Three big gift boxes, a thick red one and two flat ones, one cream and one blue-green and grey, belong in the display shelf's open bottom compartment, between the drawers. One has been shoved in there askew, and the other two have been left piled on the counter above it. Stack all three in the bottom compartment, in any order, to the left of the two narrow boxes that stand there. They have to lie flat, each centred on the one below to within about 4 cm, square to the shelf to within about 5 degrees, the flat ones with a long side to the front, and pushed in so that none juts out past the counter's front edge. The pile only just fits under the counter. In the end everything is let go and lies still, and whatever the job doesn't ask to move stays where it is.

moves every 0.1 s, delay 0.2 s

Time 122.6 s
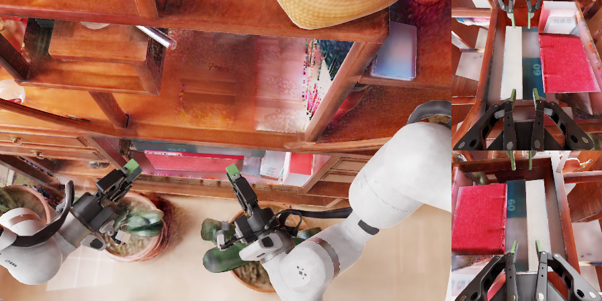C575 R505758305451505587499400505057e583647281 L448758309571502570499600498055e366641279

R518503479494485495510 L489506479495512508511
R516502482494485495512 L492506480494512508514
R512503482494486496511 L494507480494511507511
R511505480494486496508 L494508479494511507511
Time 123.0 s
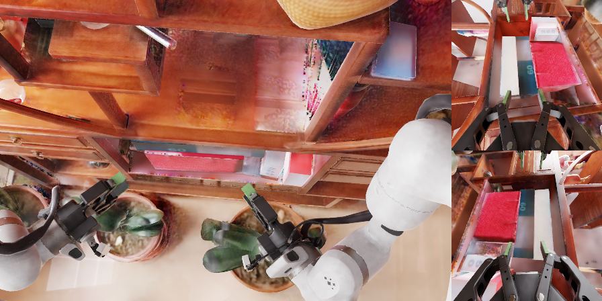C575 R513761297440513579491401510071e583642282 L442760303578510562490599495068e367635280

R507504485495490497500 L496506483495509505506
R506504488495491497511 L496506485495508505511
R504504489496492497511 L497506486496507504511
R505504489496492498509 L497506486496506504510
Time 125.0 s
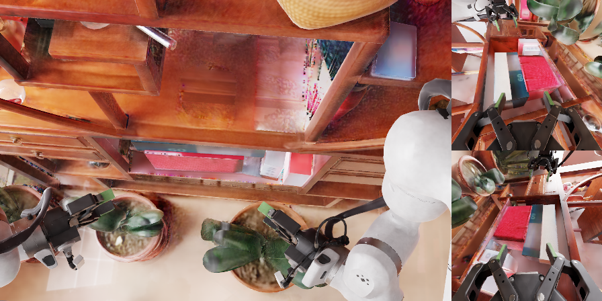C575 R520764286425526561481404518091e579632283 L437764293585525546478597488090e371628283

hold
hold
hold
hold
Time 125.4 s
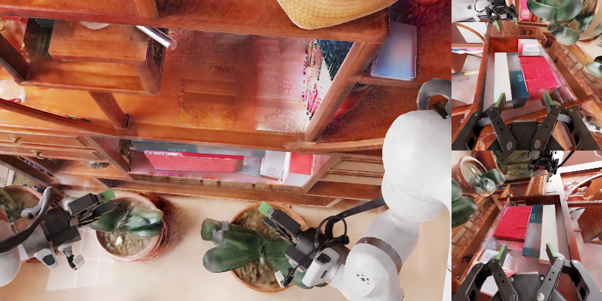C575 R520764286425526561481404518091e579632283 L437764293585525546478597488090e371628282

hold
hold
hold
hold
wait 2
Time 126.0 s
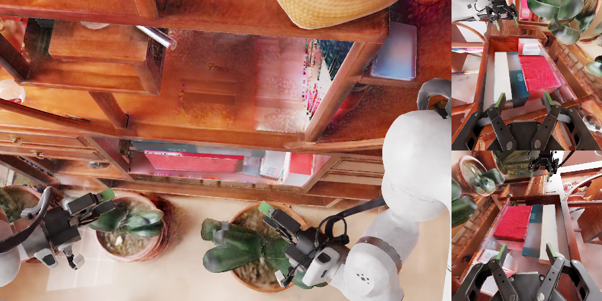C575 R520764286425526561481404518091e579632283 L437763294585525546478597488090e370628282

hold
R494513505500503499478 L504513503499498502478
R487526510499505498478 L508526508499496503478
R481537515498508497482 L512537512498494504480
R477544518497509496471 L514547516498492504468
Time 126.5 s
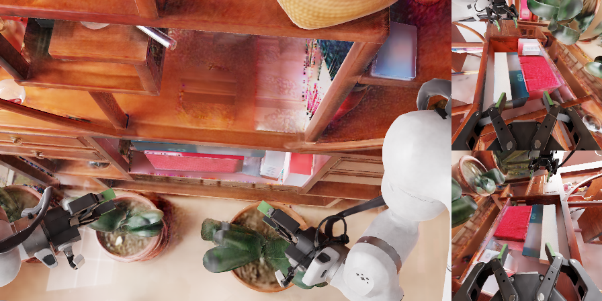C575 R520766287426527561480404518077e578634283 L437764294585526546477597487078e371629282

R476547518497510496479 L514553516499492504478
R476548518497510496481 L514556516499492505479
R477548518497509496469 L514558515499492506466
R477549517497509495478 L515558515499492506476
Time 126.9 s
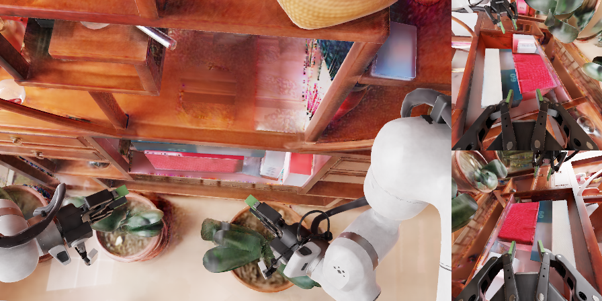C575 R514777293432531566480405524047e576642283 L441774298581530550476595483049e371636283

R477549517498509495479 L515558515499492506478
R476548520498509495478 L516557518499492506474
R476546522498509495488 L517556520499492506484
R480539520498508496489 L515548518499493505489
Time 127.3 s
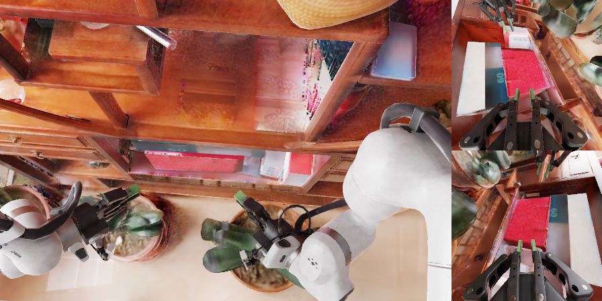C575 R508789298439536571479407529024e573651282 L445786302576534556474594478024e373647284

R480537523498509496492 L516546521499492505487
R481537525498509496493 L517546523498492506494
R484531521498508496493e493527491 L514540519499493505494e529531508
R483532522498508496493e492530489 L515541520499493505494e534531509
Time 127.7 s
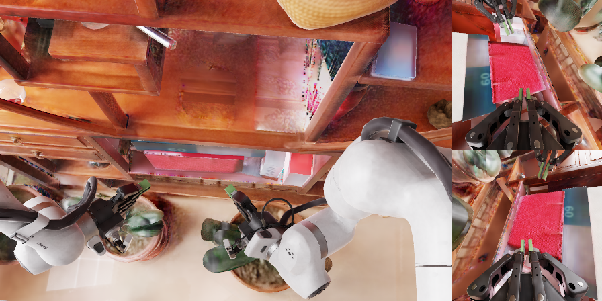C575 R502799306445539574479408533007e569659280 L450796309570537561473593474006e377655284

R483534524498509496494 L516544522499492506494
R488528518499508496500 L513536517499494505494
R492521514500507496500 L510529515500494504500
R497514509500506496500 L505522512500495503500e525515506
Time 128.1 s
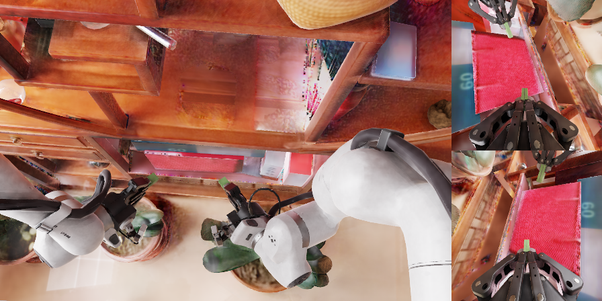C575 R497805313451541577482409537000e567665278 L454803315565540565473592471000e383660286

R499510507501505496500e500511495 L500517513501495503500e523510507
R500506507501504496500e500507497 L499513515501495503500
R500504507501504496500 L498509517503496502500
R502503506501504496500 L497506518503496501500
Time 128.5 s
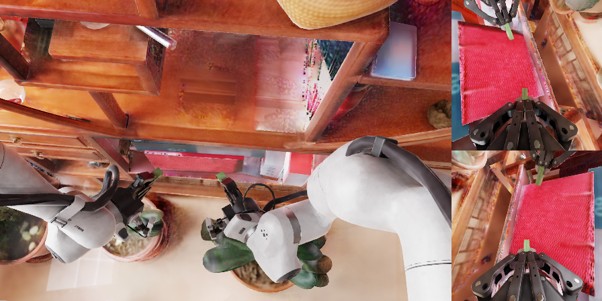C575 R497808317454541579483409537000e567668277 L455805319562541567473591470000e386663287

R503503506501504496500 L496504519504495501500e520503507
R503503506501504496500 L495502523504495501500e522502508
R503502508501504497500 L495501529504494501500
R503502511501505497500 L494500535504493501500
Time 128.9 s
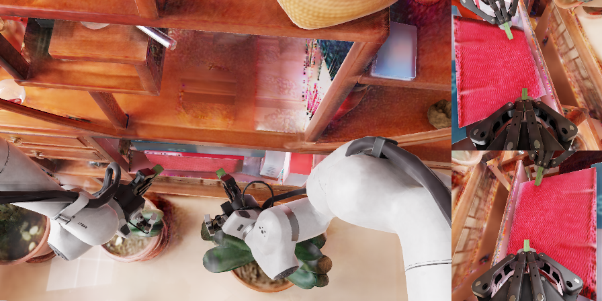C575 R497807319455540580483409537000e567668276 L456805321561540569473592471000e388662287

R503501515501506497500 L494499541504492501500
R503501518502506497500 L493499546505492501500e526499510
R503500520502506496500 L493498549505491501500e527499510
R503500522503506496500 L494497550505492501500
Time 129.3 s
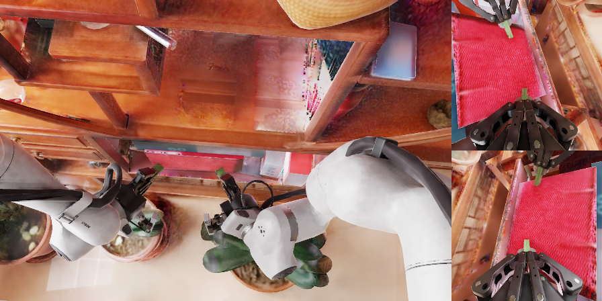C575 R496807320456541580484409538000e567668276 L455805323559540570474592470000e391662288

R503500522503506496500 L495497550505492500500
R503500522503506496500 L495496549505493500500
R503500520503505496500 L496496546505493500500e525500508
R504500519503505496500 L496496543505493501500e526500508
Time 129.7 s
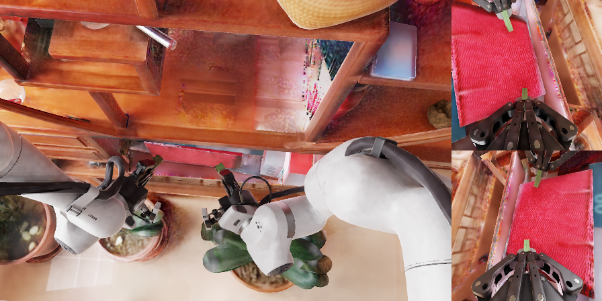C575 R496807323459540582485408538000e566669276 L455805330555540573475592469000e394662290

R504501517502505497500 L498497537505495501500
R500500500500500500500 L500500500500500500500
L500500500
L500501494
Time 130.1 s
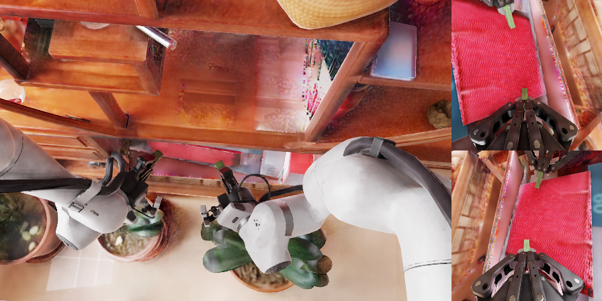C575 R496806324460540582486408538000e566669276 L455804332555539574476592468000e394661290

L500501494
L500501494
L499501495
L499501496
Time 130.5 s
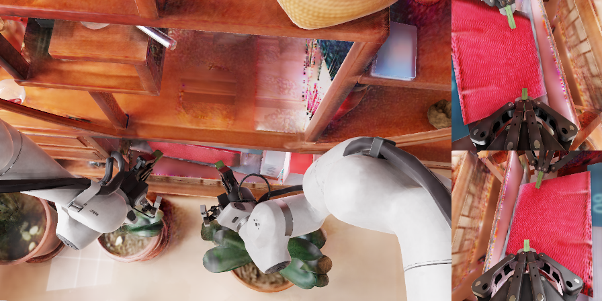C575 R496806324460540582486408538000e566669276 L455804331555539574477592468000e394661290

L499501496
L499501497
L499501498
L498501499
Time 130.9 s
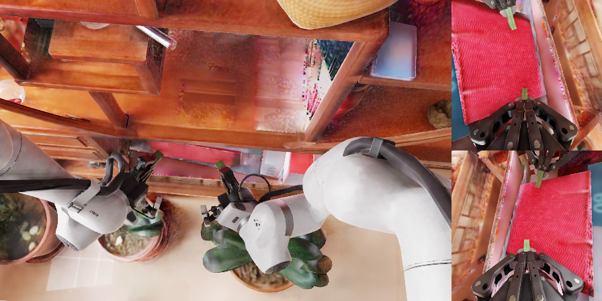C575 R496807324460540582486409538000e566669276 L455804331555540574477592468000e393661290

hold
hold
hold
hold
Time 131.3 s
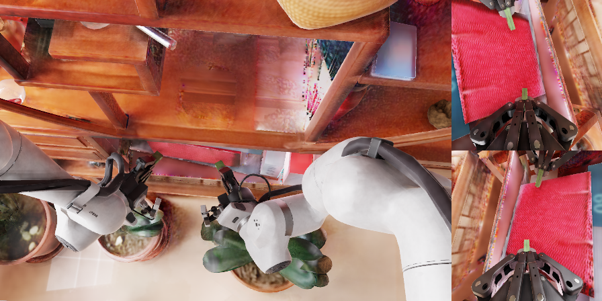C575 R496807324459540582486408538000e565669276 L455804330555540574476592469000e393661290

hold
hold
R502495492 L500496492500499499500
R502490484501501500500 L499492484
R513477485505502502500 L493480487505493498500
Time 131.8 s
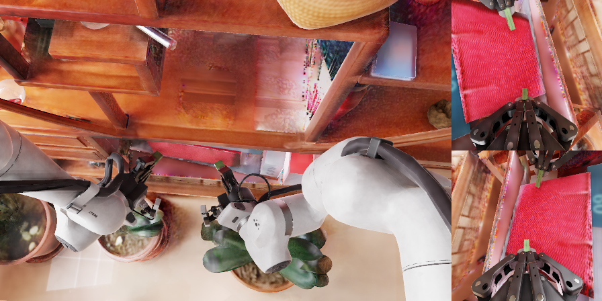C575 R496807324459540582486408537000e565668276 L455804330555539574476592469000e393661289

R525465489510503503500e532490505 L486468494509486496500
R535456494513503504500e540488506 L479460501512481495500e479495493
R540450497514503505500 L474457505513478495500e479497492
R541448498515503505500 L474457506513477495500
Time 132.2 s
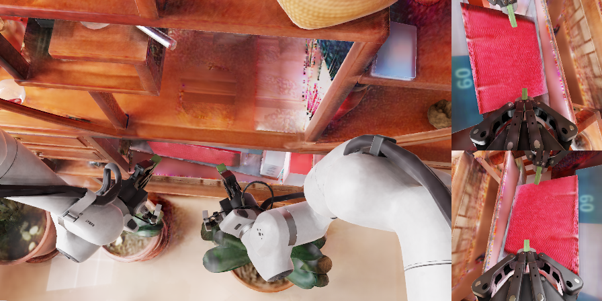C575 R500800321460532586490405531000e568666277 L453797327550530581483595475000e390661288

R538446498515502504500 L476457506513478495500
R527454499513501503500 L480466507510481496500
R518462501510501502500 L484475509507485497500e495500498
R508474501506500500500 L490488509503489499500e501500500
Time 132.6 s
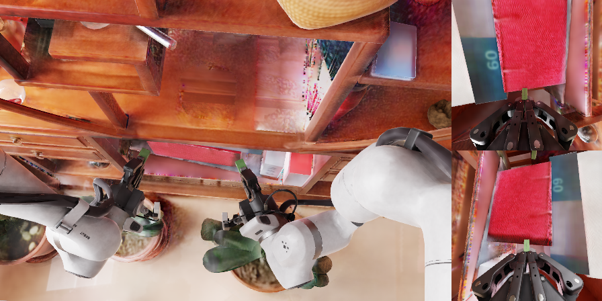C575 R513787322462517591496402517000e577663278 L447784329535514593494599488000e385661286

R501483499504499499500 L495496507501493500500
R498488498503499499500 L499500505499496501500
R497491497503499499500 L500502504
R497493496 L501502503
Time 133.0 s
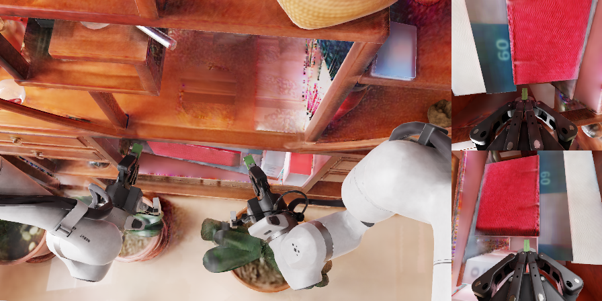C575 R515783323462514592497401514000e580661279 L445780330528510595497599490000e383661286

R497494496 L501502504
R499495497 L502501503
R500497499 L502501502
hold
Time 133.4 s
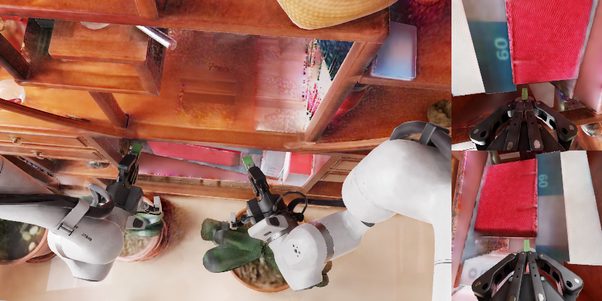C575 R515781322461512591496401512000e580661279 L445780331526511596496599490000e384661286

hold
R498500501
R498501500
R499502500
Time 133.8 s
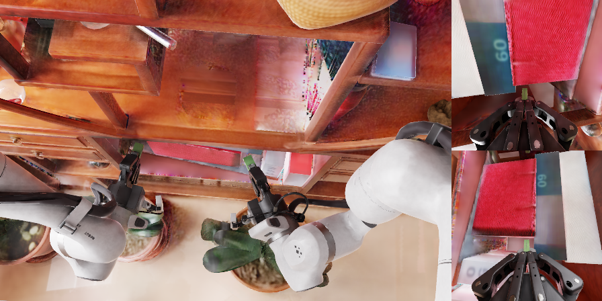C575 R515780322462512592496401511000e582661278 L445781331526512596496599489000e384661286

R500502500
R500503500
R500503500
R500503500
R500502500
R500502501
hold
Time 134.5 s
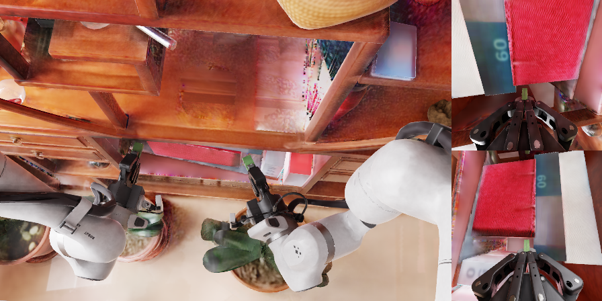C575 R515780322462512592496401511000e582661278 L445780331526511596495599489000e384661286

hold
R501501506 L499499506
R501501510 L500498512500500499500
R501501515 L501498518
R501501517 L503500522e513494508
R501502519 L505502525e517494510
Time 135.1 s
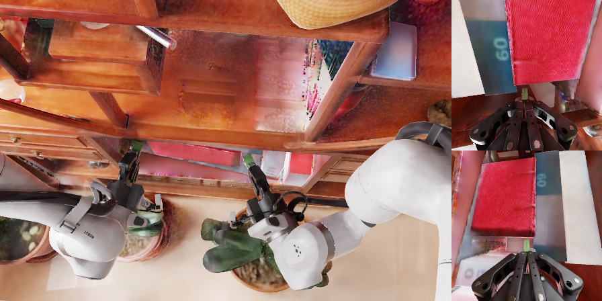C575 R515780323462511592496401510000e582661278 L445779333526511596495599490000e385660287

R501502520 L507503526
R499500516497500501500 L511502520499502498500
R496498511496500501500 L511501513499502498500
R490494507497499502500 L514500506499502497500
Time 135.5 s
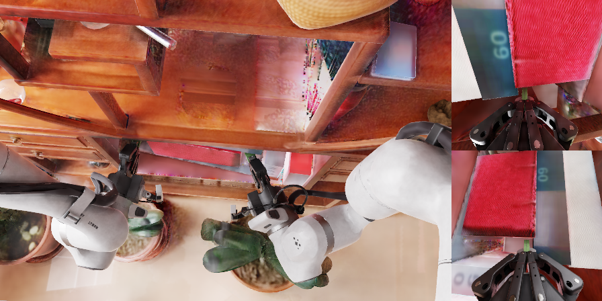C575 R515780328462510592495401509000e582661278 L445779339525510596494599491000e387658288

R486490506498499503500 L517499502499503496500e516497507
R483490502498497503500 L521501497498503495500e518498508
R477489500498496504500 L527502492498505495500
R475489496498496504500 L530502486498506495500
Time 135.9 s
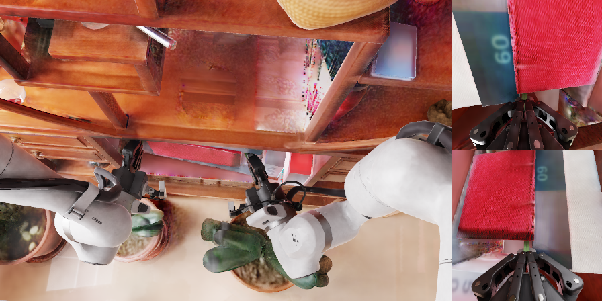C575 R514780329462510592495400509000e582661278 L447778340526511596496599490000e389657289

R473489493497495504500 L532503480498507495500
R473490490497495504500 L532503475498507496500
R473490488497495504500 L533503470498507496500e521503507
R474490485497495504500 L533503465498507496500e521504507
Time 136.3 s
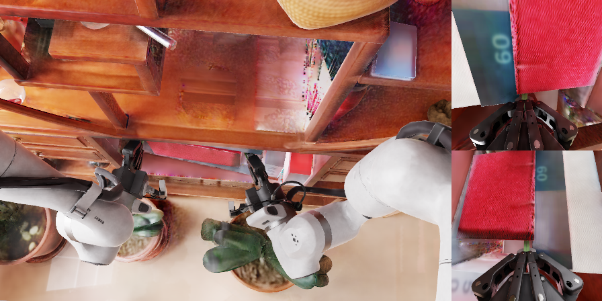C575 R514780329462510592496400509000e582661278 L447778340525511596497599490000e390657290

R474491482497495504500 L534503463498507496500
R475491480497495504500 L534503462497508496500
R475492478498494503500e484491504 L535503461497508496500
R475492477498494503500e484492504 L536503460497508496500
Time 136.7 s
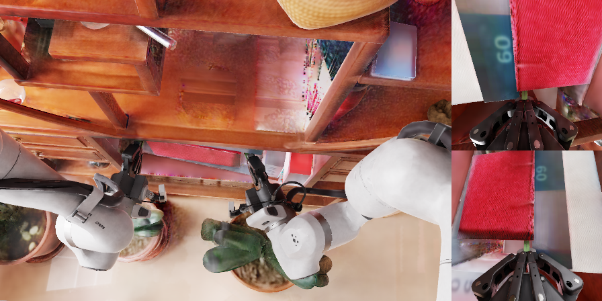C575 R514780328463510592497401510000e582661278 L447778335524511596497599490000e392657290

R476492477498494503500 L536503460498508496500
R476493479498494503500 L534502466499508496500e521508505
R476493481498494502500 L520501480501505498500e517506504
R480494485499494502500 L505500493502502499500
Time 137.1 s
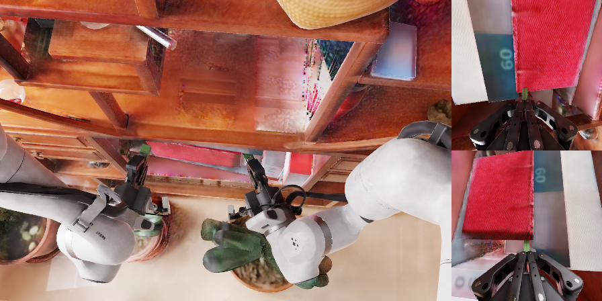C575 R514779326463511592498401511000e582661278 L453779326529514595499599486000e394658291

R484495487499495501500 L496500501
R489497489499496500500 L488500506502498500500
R493498491499496500500 L485500508502497500500
R497499493499497499500 L484500510502497500500
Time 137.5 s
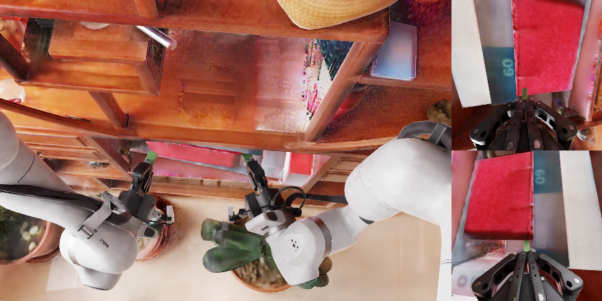C575 R514779325463511592498401511000e582661278 L454779325531513594497599487000e396658292

R498499494 L488501509502497500500
R501499496 L489502507502497499500
R503500497 L489503505502497499500
R506500498499499499500 L488503504501497499500
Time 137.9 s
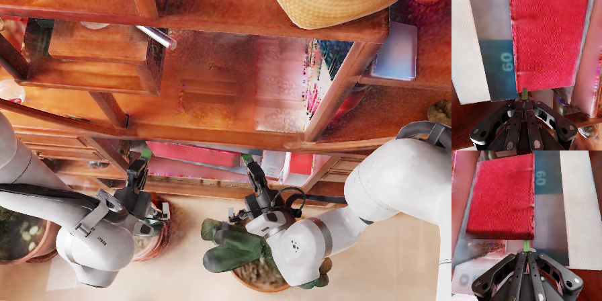C575 R514780325462511592497401511000e582661278 L451779327529512595496599488000e396658291

R508501499 L487504504501497499500
R509501500 L487504504501497499500
R507500501 L490504504
R505498501 L493503503
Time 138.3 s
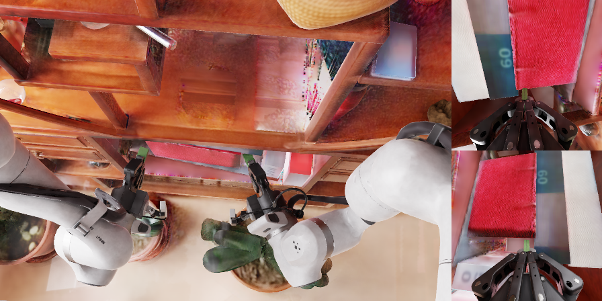C575 R515781324462512592496401511000e582661278 L448779328528512595495599489000e395658291

R503497502 L496503503
R502497502 L497502502
R502497502 L497502502
R502497502 L497503502
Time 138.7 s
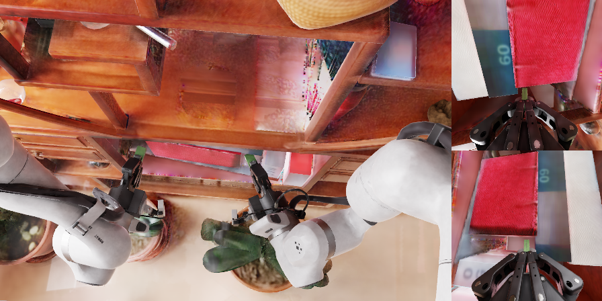C575 R516781324462512592495401512000e582661278 L447779328527512595494599489000e395658291

R502497502 L497503501
R501497501 L498503500
R499497500 L499503499
R499498499 L500503499
R499499498 L500502499
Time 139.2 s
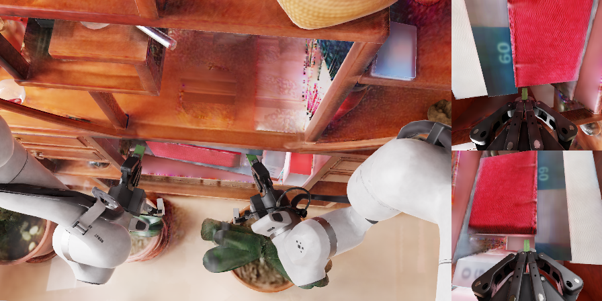C575 R517781325461512591496401512000e582660279 L446779329526511596496599489000e395658291

R501499498
R501500498
R502500499
hold
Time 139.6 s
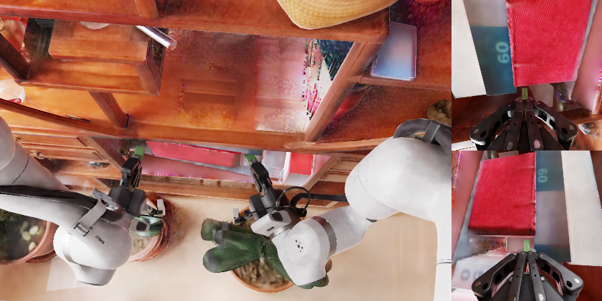C575 R516781324461512591496401512000e581659279 L446780328526511596496599489000e395659291

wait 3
R499498501 L496497506
R497497502 L491496513
R497497508 L493496520
R497498514 L497497526
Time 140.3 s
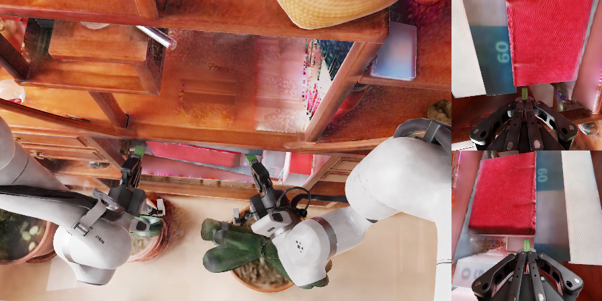C575 R517780324461512591496401512000e581659279 L446780329525511596497599490000e394659291

R497499518 L503498527
R496501520 L507500527
R492503516 L511501518497502500500
R488502513 L513502510497502500500
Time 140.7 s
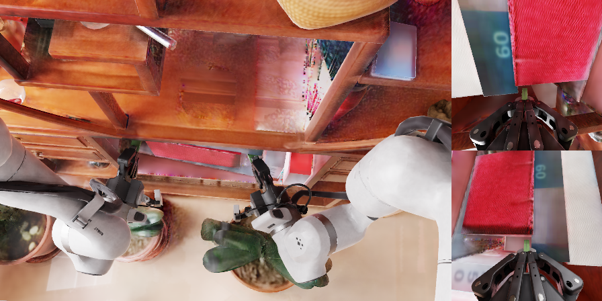C575 R517779327462512592496401511000e580658279 L445779337525509596497600492000e394658291

R476499506500498501500 L524504496496504499500e504498502
R466496501500496503500 L535507487495507498500e508501503
R465496499500495503500 L535507485495507498500
R462496495500494504500 L543510475493509497500
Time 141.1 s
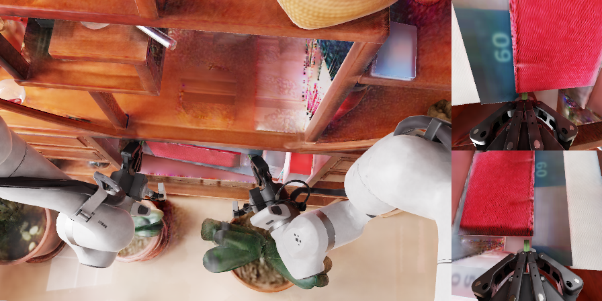C575 R515779328461513591497401512000e580657280 L447779338526509596498600491000e394657291

R455496489499492504500 L553514464492511496500
R453496487499492504500 L556515461491512497500
R453496484499492504500 L556515456492512497500
R453496484500492503500 L556514456492512498500
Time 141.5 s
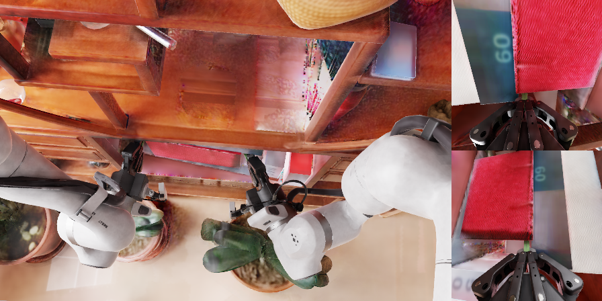C575 R514779328461513591498401513000e579657280 L447779338525509596500600490000e394658291

R453496485500492503500 L556514457492512498500
R453496485500492503500 L557514459492512498500e523506505
R454496482500491503500 L557512455493512498500e523506505
R454496482500491503500 L557512456493513498500
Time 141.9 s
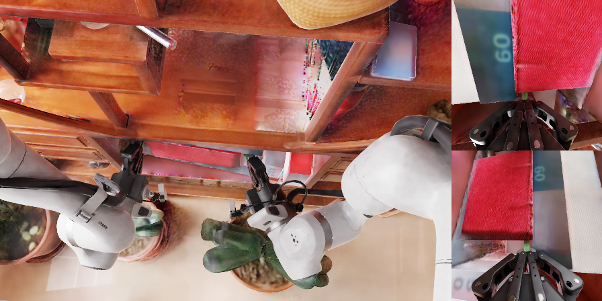C575 R514779328461513591499401513000e579657280 L447779337525510596500599489000e394658291

R454496482500491503500 L557512457493513498500
R454496483500491502500 L557512459493513498500
R454496481500491502500 L557511455493513498500
R454496481500491502500 L557511456494513498500
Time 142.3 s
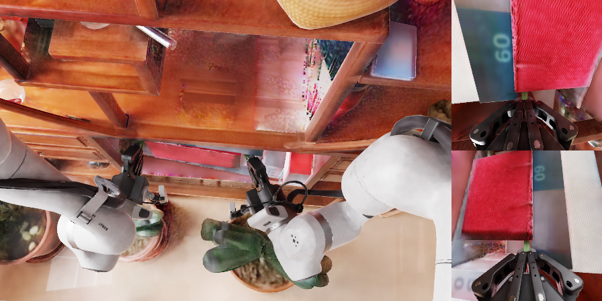C575 R514779327462513591499401513000e579657280 L447779336524511596501599489000e394658291

R454496481500491502500 L557511456494514498500
R454496482500491502500 L557510458494514498500
R454497480500491502500 L557510455494514499500
R454497480500491502500e482504500 L557509456494514499500
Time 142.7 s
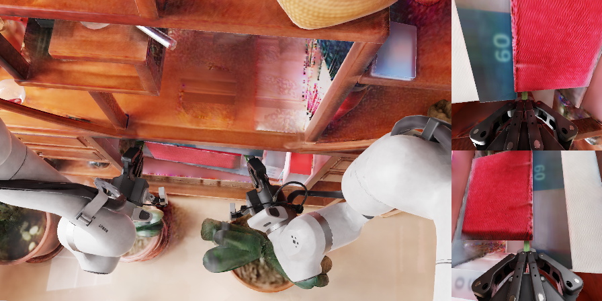C575 R514779327462513591499401514000e579657280 L447780335524511596501599489000e394658291

R454497480500491502500e481504500 L557509457494514499500
R454497478500491502500 L557509455494514499500
R454497479500490502500 L557508457495514499500
R454497477500490502500 L556507454495514499500
